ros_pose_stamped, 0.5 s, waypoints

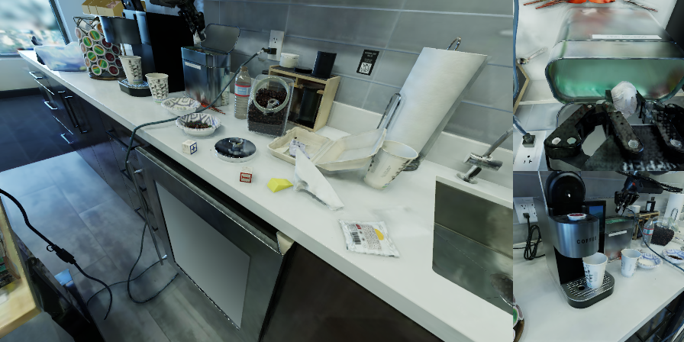R 841 153 267, 49 2 -87, 2 100 4, 33. Camera 207 -676 326, 66 47 -58, 63 -77 10
pose: {position: {x: 0.8405, y: 0.1533, z: 0.2675}, orientation: {x: 0.016, y: 0.968, z: 0.015, w: 0.252}}
gripper: {position: 0.0328}

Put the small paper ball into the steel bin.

pose: {position: {x: 0.8574, y: 0.1525, z: 0.2087}, orientation: {x: 0.021, y: 0.967, z: 0.018, w: 0.253}}
gripper: {position: 0.0000}
